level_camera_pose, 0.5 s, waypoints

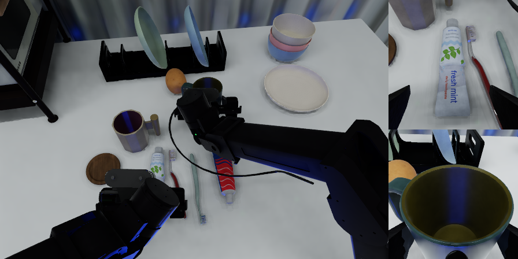R 38 523 440, 6 44 90, 100 -8 -3, 81. L -100 519 172, 0 76 64, 100 0 0, 87. Camera 598, 0 84 54, 100 0 0
R510631360506544590600492497081 L475630293500576564600500500087

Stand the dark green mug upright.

R510628361508539592600500491040 L475630293500576564600500500088
